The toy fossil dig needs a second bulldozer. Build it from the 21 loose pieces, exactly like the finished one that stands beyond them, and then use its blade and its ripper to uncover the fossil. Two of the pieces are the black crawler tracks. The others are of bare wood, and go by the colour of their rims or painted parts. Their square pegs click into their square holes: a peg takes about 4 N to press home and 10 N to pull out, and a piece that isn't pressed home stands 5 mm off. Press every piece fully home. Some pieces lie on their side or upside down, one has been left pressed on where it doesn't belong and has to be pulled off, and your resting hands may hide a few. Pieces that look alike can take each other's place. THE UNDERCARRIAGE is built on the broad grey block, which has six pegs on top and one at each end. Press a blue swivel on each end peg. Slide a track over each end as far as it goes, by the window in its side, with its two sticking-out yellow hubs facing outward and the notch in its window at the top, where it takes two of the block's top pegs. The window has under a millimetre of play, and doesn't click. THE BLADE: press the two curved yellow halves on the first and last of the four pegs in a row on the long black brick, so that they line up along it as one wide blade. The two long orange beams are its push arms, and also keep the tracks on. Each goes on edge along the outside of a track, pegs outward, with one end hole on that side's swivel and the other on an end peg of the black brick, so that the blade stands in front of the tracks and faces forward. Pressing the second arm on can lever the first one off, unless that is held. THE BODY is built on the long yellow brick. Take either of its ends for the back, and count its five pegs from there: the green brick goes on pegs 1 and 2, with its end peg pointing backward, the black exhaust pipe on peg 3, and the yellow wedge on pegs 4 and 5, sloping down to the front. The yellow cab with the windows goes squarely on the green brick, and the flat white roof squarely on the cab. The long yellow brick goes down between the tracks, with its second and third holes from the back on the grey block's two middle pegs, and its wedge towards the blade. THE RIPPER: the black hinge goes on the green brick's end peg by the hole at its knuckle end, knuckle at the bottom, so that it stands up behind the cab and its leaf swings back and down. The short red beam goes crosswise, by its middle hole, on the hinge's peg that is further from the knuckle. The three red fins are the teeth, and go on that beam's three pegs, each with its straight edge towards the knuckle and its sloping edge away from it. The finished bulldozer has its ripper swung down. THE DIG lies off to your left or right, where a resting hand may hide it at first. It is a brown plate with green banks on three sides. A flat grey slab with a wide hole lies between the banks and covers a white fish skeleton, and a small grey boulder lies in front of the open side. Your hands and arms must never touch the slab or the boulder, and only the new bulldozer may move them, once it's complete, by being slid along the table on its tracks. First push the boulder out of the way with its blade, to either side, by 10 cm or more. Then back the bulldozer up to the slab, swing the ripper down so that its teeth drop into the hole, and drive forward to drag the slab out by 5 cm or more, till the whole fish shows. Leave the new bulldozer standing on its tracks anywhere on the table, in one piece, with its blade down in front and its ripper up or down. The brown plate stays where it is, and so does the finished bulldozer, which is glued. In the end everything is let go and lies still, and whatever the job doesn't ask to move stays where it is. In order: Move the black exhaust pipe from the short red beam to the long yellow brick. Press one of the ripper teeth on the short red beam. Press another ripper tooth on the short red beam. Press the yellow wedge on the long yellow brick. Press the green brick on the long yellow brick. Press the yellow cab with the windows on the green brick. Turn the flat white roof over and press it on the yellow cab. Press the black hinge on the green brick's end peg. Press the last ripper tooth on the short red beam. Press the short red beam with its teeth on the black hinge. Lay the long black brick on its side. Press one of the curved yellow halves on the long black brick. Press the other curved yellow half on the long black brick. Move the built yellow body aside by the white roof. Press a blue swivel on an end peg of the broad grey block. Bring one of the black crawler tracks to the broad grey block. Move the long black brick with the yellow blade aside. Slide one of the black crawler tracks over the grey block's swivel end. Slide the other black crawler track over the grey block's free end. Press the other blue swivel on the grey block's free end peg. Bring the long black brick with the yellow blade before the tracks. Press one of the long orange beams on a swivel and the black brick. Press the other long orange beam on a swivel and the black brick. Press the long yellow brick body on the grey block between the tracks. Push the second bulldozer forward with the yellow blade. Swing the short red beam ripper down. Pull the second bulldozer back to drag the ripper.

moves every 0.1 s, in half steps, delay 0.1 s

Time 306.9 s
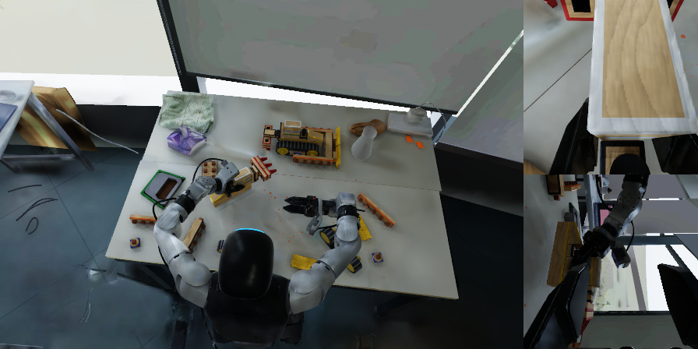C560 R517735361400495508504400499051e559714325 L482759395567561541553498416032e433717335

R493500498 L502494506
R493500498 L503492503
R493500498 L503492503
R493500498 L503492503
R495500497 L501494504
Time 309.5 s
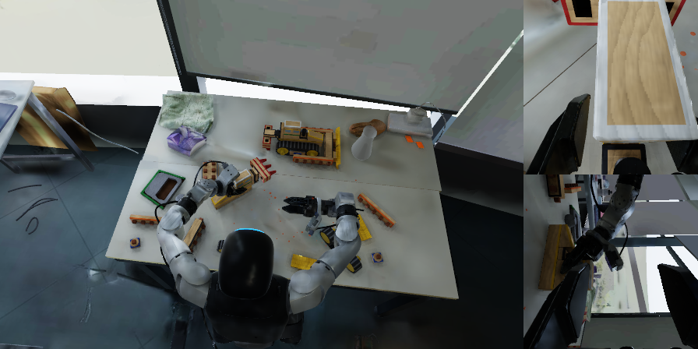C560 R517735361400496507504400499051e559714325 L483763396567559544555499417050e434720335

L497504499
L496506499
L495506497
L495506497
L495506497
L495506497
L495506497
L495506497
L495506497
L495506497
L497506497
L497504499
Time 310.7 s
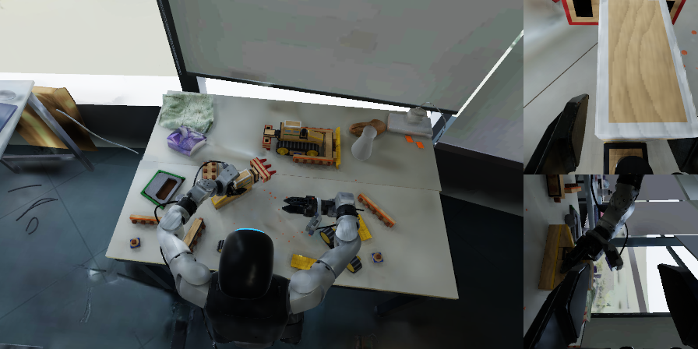C560 R517735361400496507504400499051e559714325 L482763396567560544555500416051e434720335

hold
hold
L482486491
L469472481
L461462471
L470458466
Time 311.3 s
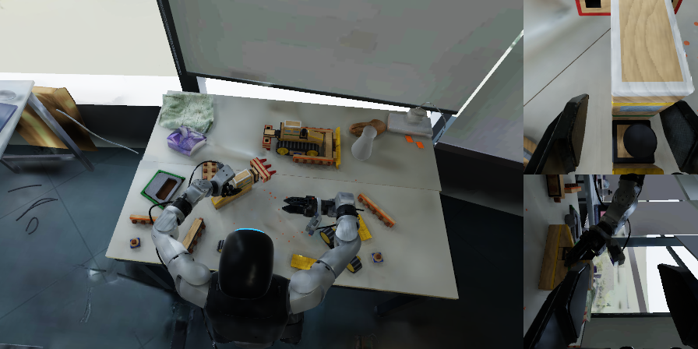C560 R517735361400496507504400499051e559714325 L477761394565561545555502417051e430717333

L468456466
L469458468
L479468473503514501500
L489476480507528508500
L493484483511538513514
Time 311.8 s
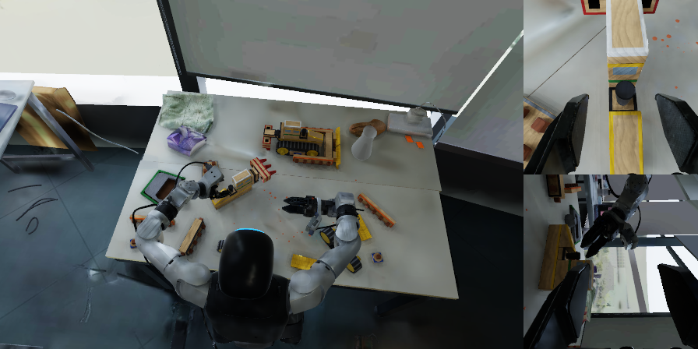C560 R517735361400496507504400499051e559714325 L470753388567561542551502414051e422711327

L482492485514538517514
L478496484514538517508
L478494484514538517500
L478494484514538517500
L477496482514538517500
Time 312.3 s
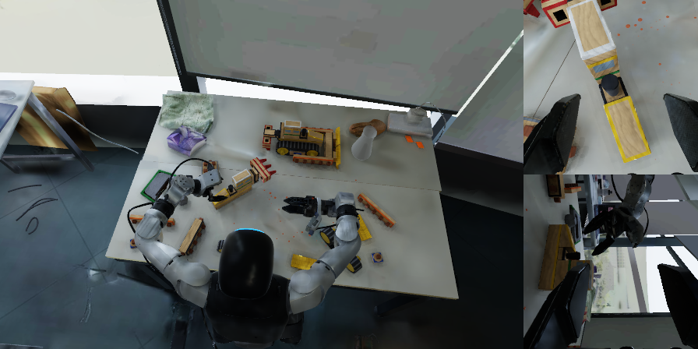C560 R517735361400496507504400499051e559714325 L467751384570566527523515404065e423710327

L479498480514540517500
L478498478512540517500
L480498477512540517500
L478500478514538517500
L477502476514540517500
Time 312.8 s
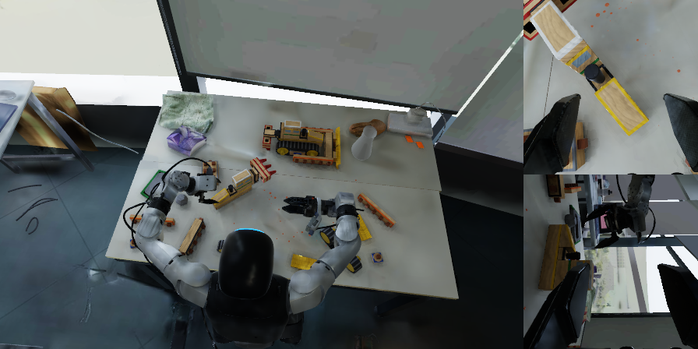C560 R517735361400496507504400499051e559714325 L463750379567573513491526404065e423710327

L479502475514540517500
L479504475512540517500
L479504475513538515500
L479504475513538515500
L479504475513538515500
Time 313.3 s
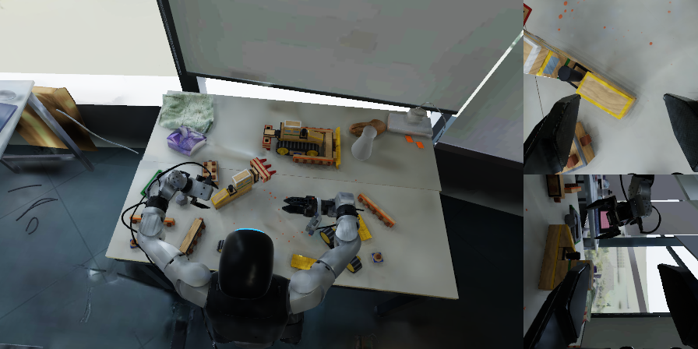C560 R517735361400496507504400499051e559714325 L458750374560580501460532414065e424710328

L479506473512540517500
L479506475513540515500
L480508477513540515500
L480510477513538515500
L479510475512538517500
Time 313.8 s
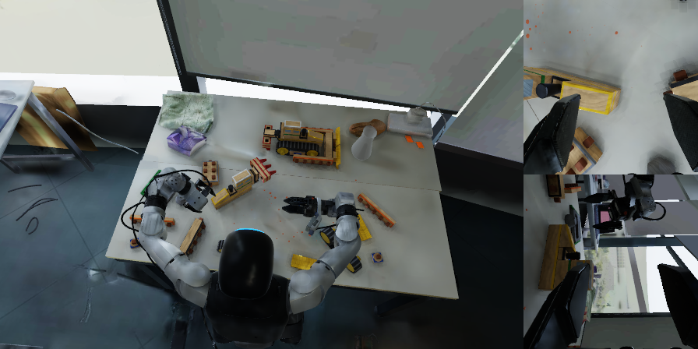C560 R517735361400496507504400499051e559714325 L454752368549587493433533434065e425710329

L479510475512540517500
L480512477512540517500
L483514478513540515500e503484503
L483514480513538515500e503480503
L479520475510538518500
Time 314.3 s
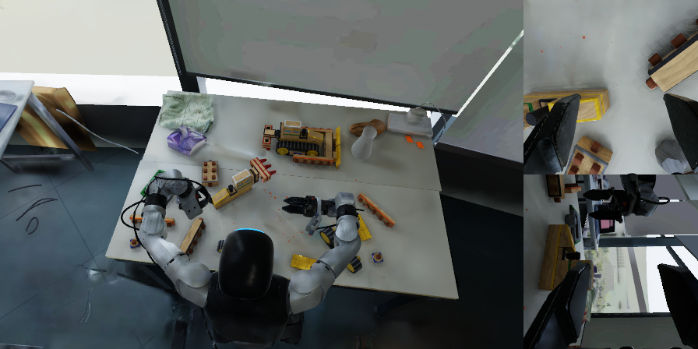C560 R517735361400496507504400499051e559714325 L450753364535593491413530461065e425709330

L478526471506538519500
L484522476508540518500
L488518481511540515500
L486520483511540515500
L487520485512540517500
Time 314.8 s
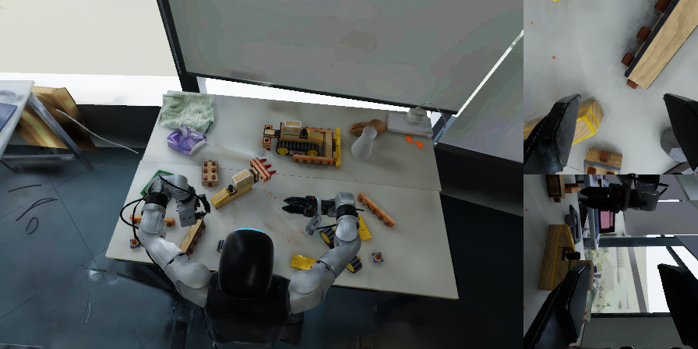C560 R517735361400496507504400499051e559714325 L447757360520598491402519490065e425707329

L490520489512538517500
L497514490507526510500
L498514492507524508500
L498516494507526510500
L498516492506524511500e500504500
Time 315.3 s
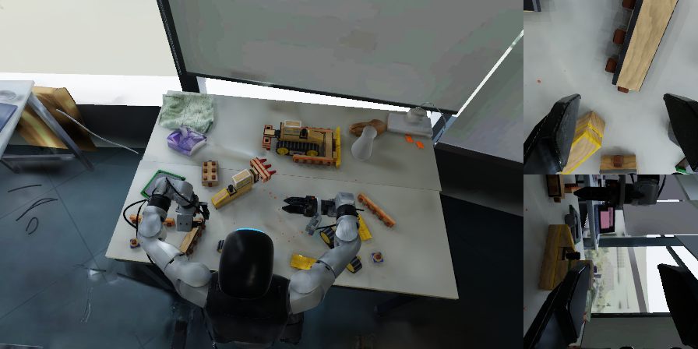C560 R517735361400496507504400499051e559714325 L445760358508600496401509514065e424710329

L499514496507526510500e500502500
L496518495506528513500
L496518495506526511500
L501512496502516506500
L501506496501506502500
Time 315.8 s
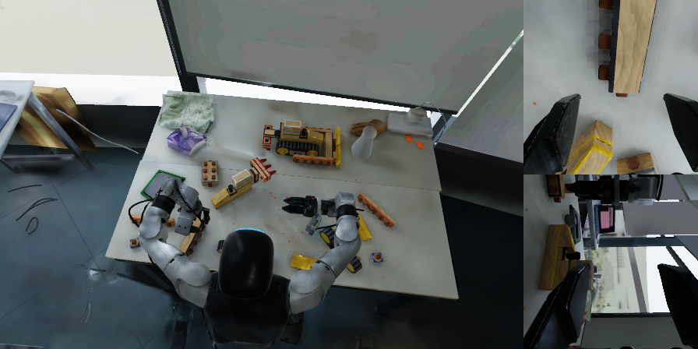C560 R517735361400496507504400499051e559714325 L444762358500600501406499533065e424711329

L501506496
L501504496
L499506496
L500506494
L500504494
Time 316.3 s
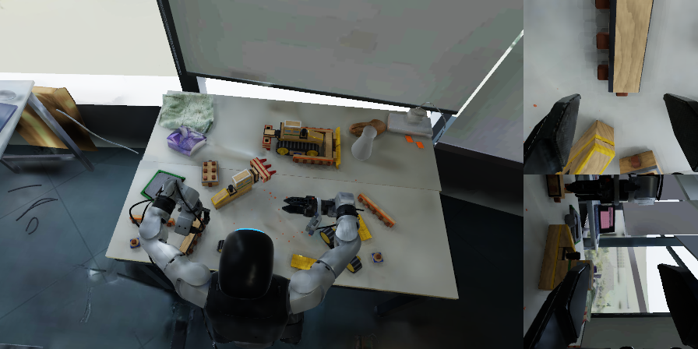C560 R517735361400496507504400499051e559714325 L444762358499600502406498535065e424712329

L500504494
L500506494
L500506494
L501506496
L501506496
L501506496
L500504494
L500504494
R487476504511500513500 L500534494496500499500
R475450508519502525500 L499564492493500498500
R466428513526504536500 L497568497
R469422514526506540500 L492550502
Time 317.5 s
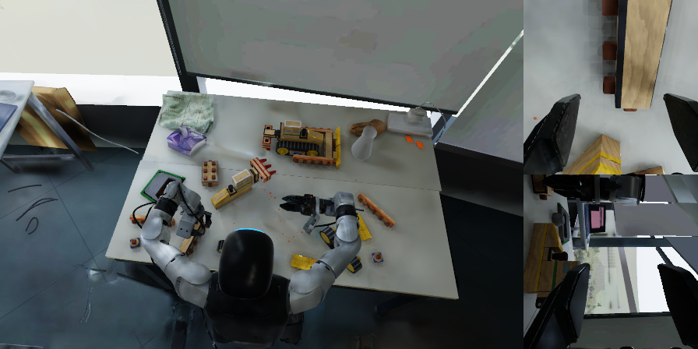C560 R514731362401487507512401493051e559715325 L445769357501600499407501536065e425715329

R472416517526510542500 L496536501
R476416518524512543500 L497528497
R483412518522514543500 L497520497e497498499
R490410520520518542500 L499516496e497490499
R497410522518520543500 L496514495
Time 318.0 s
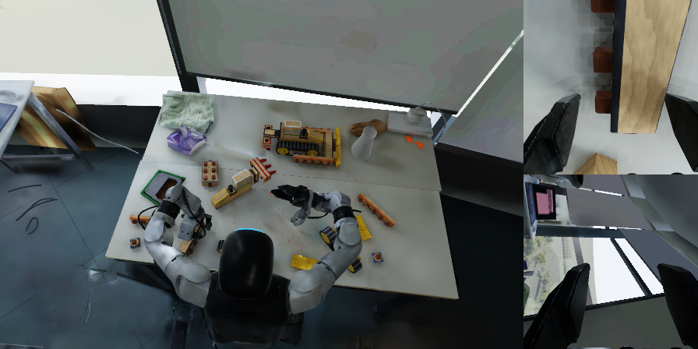C560 R509715365409459511537411474051e560716324 L444775358501600500406501535065e426719329

R505410523516522543500 L499512492
R513412527514524544500 L498506494498500501460
R517414526510524543500 L498506492498500501460
R526418527508524544500 L498506494498500501460e496482501
R532422528503526543500e499520496 L498506492496500501460e496478501
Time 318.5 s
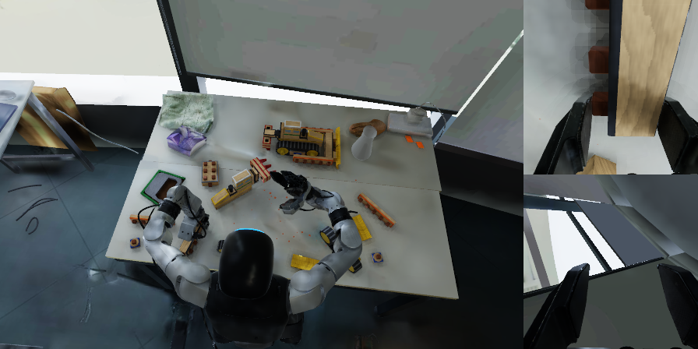C560 R510698371427434520555427459051e561718323 L444776358501600500407500535043e425718329

R540428531501526542500e499520496 L495508491496500501460
R545430530499526542500 L498512488494498502460
R552436532496526541500 L498492492
R557446532493526542500 L498476494
R558456530489524539500 L514452498502496487490
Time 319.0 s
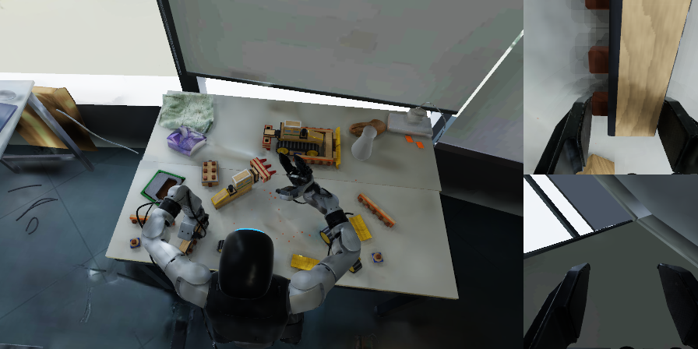C560 R519685378453418533564443448051e561721322 L444775358499600501406499535043e425714329

R557464528487522538500 L523438501507494477490e482454483
R544474519490516528500 L523448501507494477490e484458482
R542480518492514526500 L540456506505494477490
R542484518489514525500 L554464510503494476490
R543486518487514525500 L556456518507492475490
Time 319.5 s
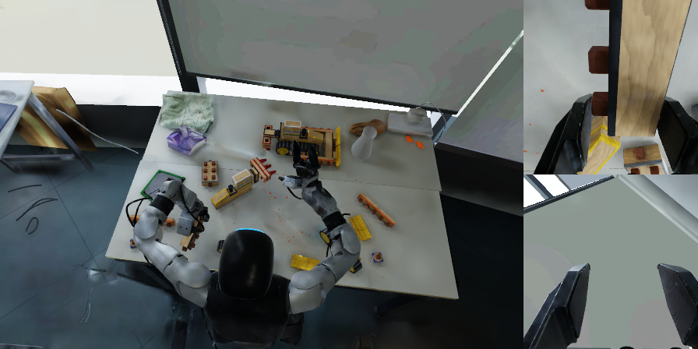C560 R529680384478414546567453443051e561723321 L448762361511599508406508532043e423706327

R543490518487512525500 L558458523507492477490
R546494519488512527500 L564460528507492477490
R546496519487512525500 L564462528506492479490
R543502518485510526500 L564466530506490479490
R543506518483510526500 L569466530506490479490
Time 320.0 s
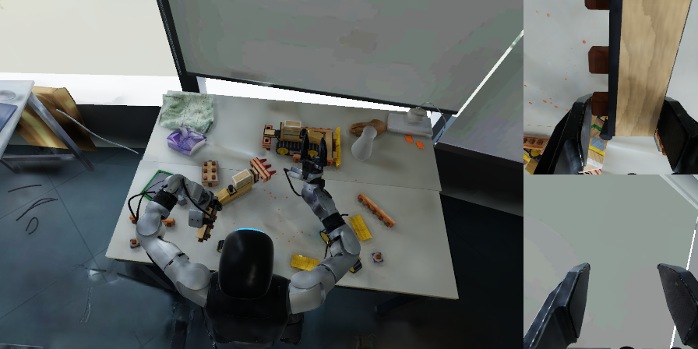C560 R538680389498417556570458442051e561724321 L461753367526595516407520530043e426703329

R541506516483508524500 L567470531506492479490
R538512515483508524500 L567468533505492477490
R538516515483506524500 L570470536507492477490
R536516514485506524500 L570468536507492477490
R531520513483504524500 L573468537509490476490
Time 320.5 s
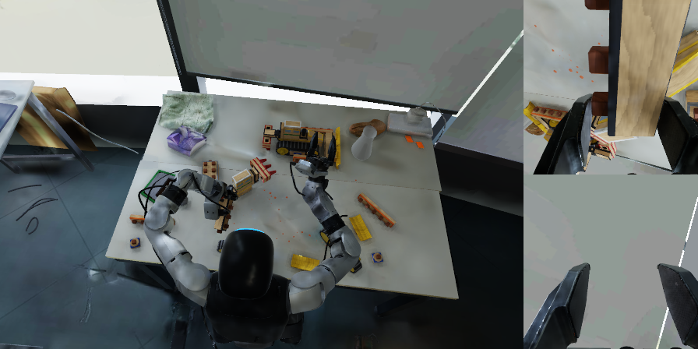C560 R547684394516428567573463443051e561725320 L475747373537590523409530528043e431703333

R531524513480504523500 L574468539509490476490
R529526512482502523500 L574470539511490475490
R529530512481502525500 L574472541512490471490
R529534512479502526500 L570476542515488470490
R522528510482500523500 L556482537512490473490
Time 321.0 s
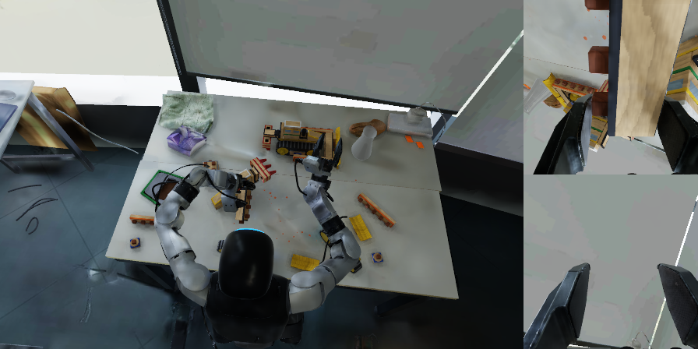C560 R554691397530444577577467446051e561726320 L491742381550581532413543526043e437704337

R518532509482498523500 L541492529513490475490
R515532508484498522500 L533498519512492473490
R513532506483498520500 L528500514513492475490
R507516502491498511500 L520492510509494482490
R504514501493498511500 L513488506505496490490
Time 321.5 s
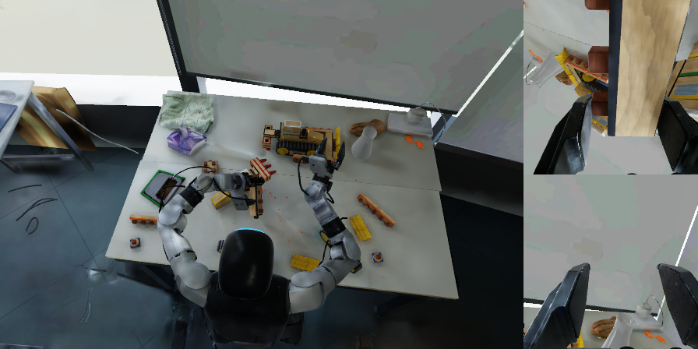C560 R558699400537461584582472451051e561727319 L498743386559569542420555524043e437709338

R502512499495496510500 L506490504503498495490
R502512499493496511500 L504494501
R499510498494496508500 L503496501
R501508497494498508500 L504496501
R502508499496498508500 L504496501
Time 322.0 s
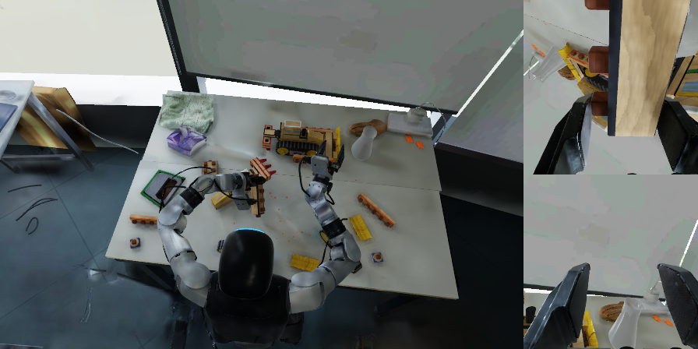C560 R558704401538470588585475455051e561727318 L499742386560567543420555525043e437710337

R502508499496498508500 L504496501
R501504497 L504496501
L504496501
R499494496 L502496499
R499490496
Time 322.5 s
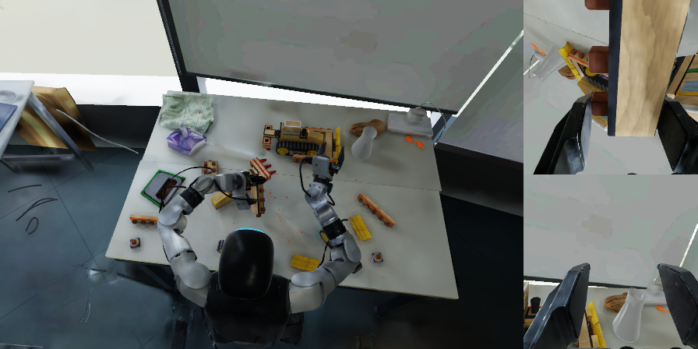C560 R559707401538475589587477456051e561728318 L499742387560567544421556525043e437710337

R499490496
R499492498 L504498499
R499494498
R499494498
R499494498
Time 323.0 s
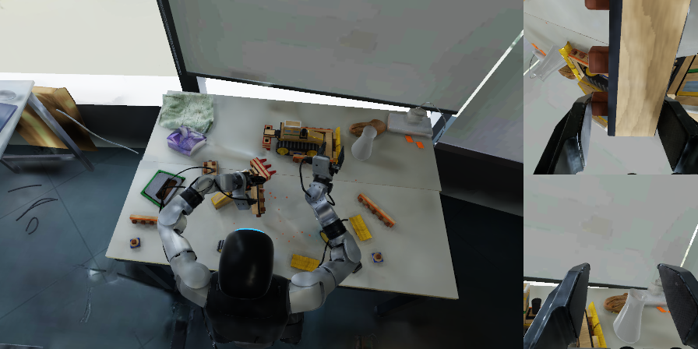C560 R558706401538475589587477456051e561728318 L499741387560567544421556525043e437710337

R499494498
R499494498
R501494497
R501494497
R499494498
R499494498
R498520501491496511500
R496544501481492521500
R490564501474486531500
R484566501472484532500
R476564497473482534500
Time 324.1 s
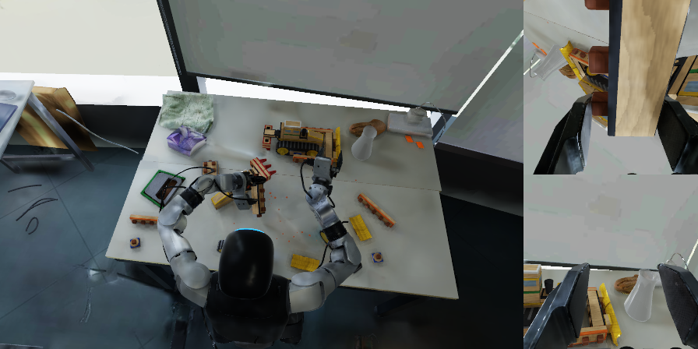C560 R558715401536490593591484463051e562729317 L499741387561566544421556524043e437710337

R472562497472482532500
R463560491475478533500
R458558488477478533500
R451554484479476532500
R446548484479474532500
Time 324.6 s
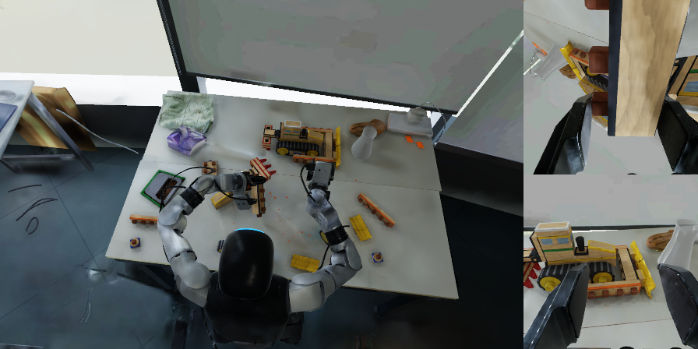C560 R551729399522517596597501477051e562732314 L499741387561566544421557524043e437710337

R443544479481472531500
R440540475483470531500
R436534470483468533500
R433530469485468532500
R431524463487468531500
